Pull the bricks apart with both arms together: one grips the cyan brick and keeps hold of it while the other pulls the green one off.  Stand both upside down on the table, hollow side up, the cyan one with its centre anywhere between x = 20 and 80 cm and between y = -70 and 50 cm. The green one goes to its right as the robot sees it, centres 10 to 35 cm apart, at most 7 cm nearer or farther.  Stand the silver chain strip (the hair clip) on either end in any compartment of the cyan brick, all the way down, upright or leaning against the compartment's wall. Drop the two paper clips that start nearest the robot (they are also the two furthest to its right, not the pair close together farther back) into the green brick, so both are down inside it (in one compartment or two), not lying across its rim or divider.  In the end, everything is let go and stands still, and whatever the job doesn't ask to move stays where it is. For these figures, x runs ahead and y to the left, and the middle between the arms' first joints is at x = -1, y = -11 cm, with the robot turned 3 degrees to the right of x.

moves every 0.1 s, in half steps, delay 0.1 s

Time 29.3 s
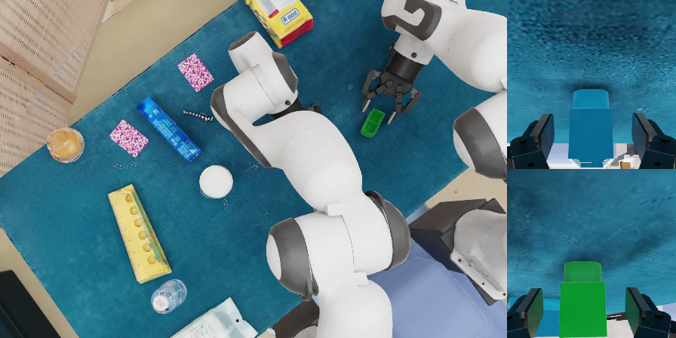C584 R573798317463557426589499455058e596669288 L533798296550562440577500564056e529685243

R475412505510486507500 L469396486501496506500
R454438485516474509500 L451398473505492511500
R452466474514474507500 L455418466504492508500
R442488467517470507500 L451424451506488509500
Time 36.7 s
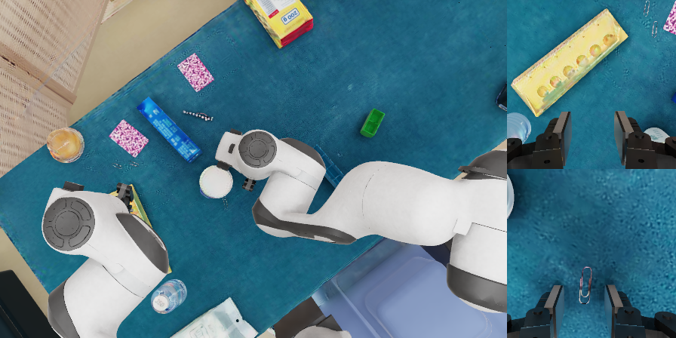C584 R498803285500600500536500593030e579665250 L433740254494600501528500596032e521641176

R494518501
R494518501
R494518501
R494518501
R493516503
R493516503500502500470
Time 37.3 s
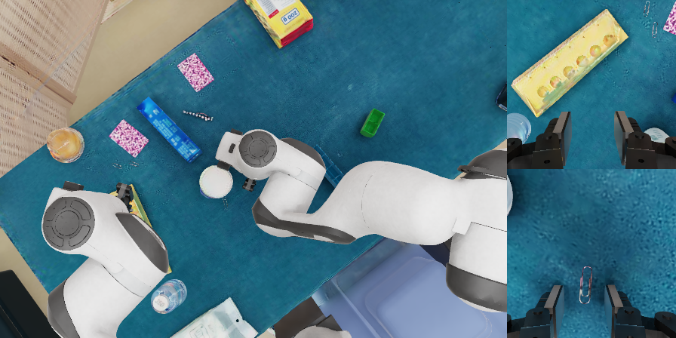C584 R498804285500600500536500593030e579665250 L432739254494600501528501596032e521641176

R492512504500502500470
R500500500500500500473
R500500500500500500483
R500500500500500500492
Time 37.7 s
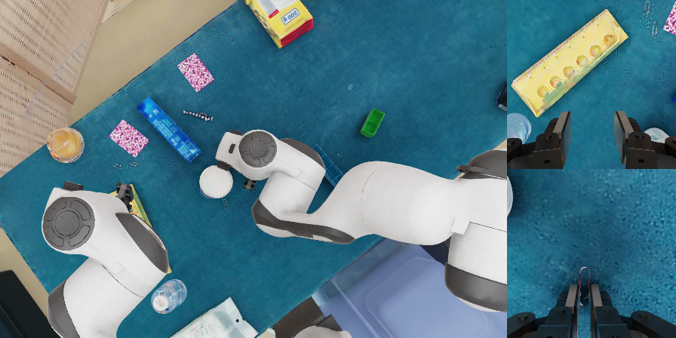C584 R498804285500600499537501593008e579665250 L432739254494600501528501596032e521641176

R500500500500500500493
R500500500500500500493
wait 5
R502472501
R502442501
R521412512497502493493
R543388522493504485493
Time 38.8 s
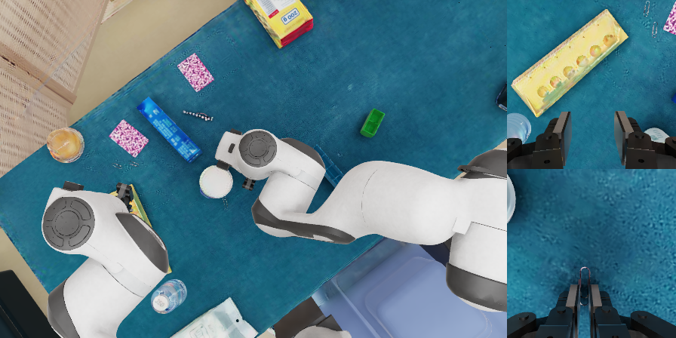C584 R497802285499600499537501593007e580664251 L432739254494600501528501596032e521641176

R567394537490506476493
R582410547488506472493
R588430552487508469493
R570454539490504476493
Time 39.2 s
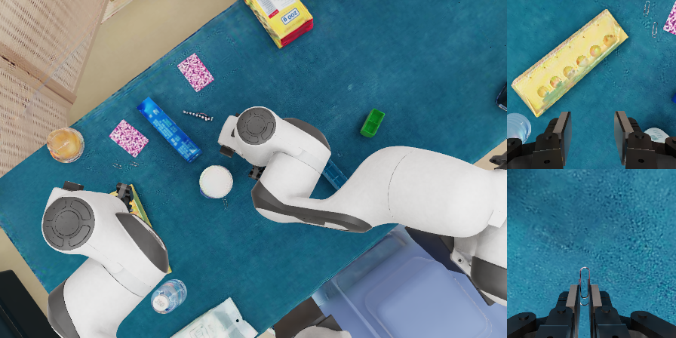C584 R505790290509599493540503592007e586658253 L432740254494600501528501596032e521641176

R570462536490502476493
R574462534489502473493
R583456538486502471493
R565458533489500478493
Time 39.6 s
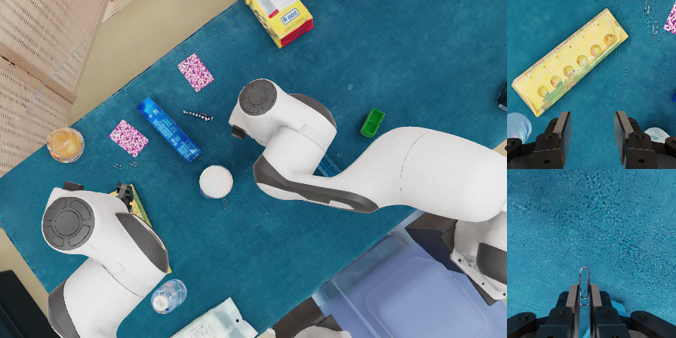C584 R515786296520597487544503590007e589657256 L433740254494600501528501596032e521641176

R570458536489502478493
R577460536488502475493
R589462537486502471493
R572468530490500476493
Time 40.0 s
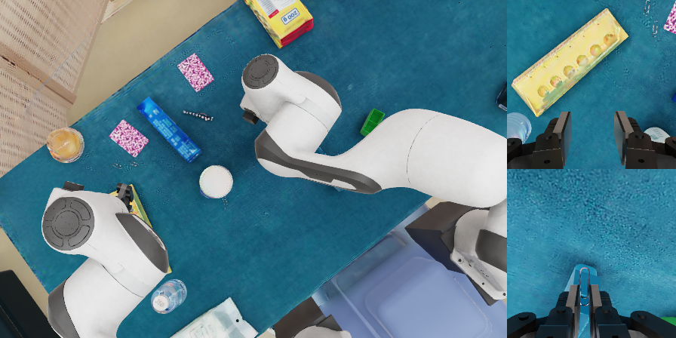C584 R525782301530593479547504588007e590657259 L433740254495600501528501596032e521641176

R573474531488500475493
R579480530487502474493
R589482533486502471493
R572488530490500476493
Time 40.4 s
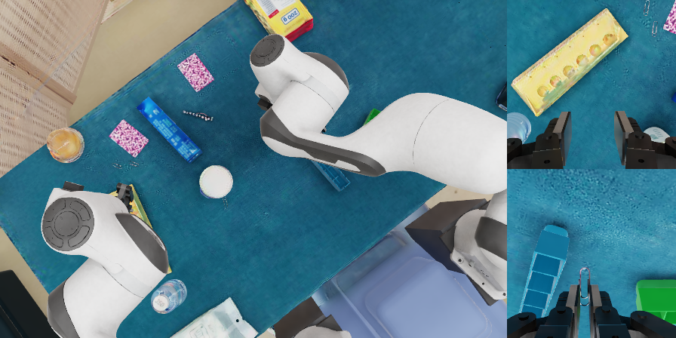C584 R536779305540587472550504586007e591657262 L433739254495600501528500596032e521641176

R575492533488500475493
R579494530488500472493
R589494533486502471493
R570494529490500476493
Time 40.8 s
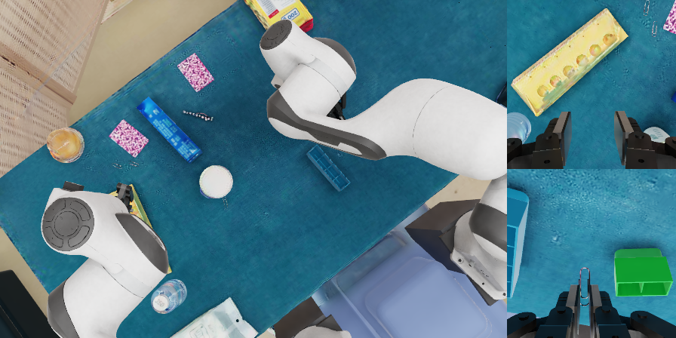C584 R548779308549581466553503585007e590659265 L433739254495600501528500596032e521641176

R574494530488502475493
R573492529488500475493
R574490527488500475493
R567492527489500478493
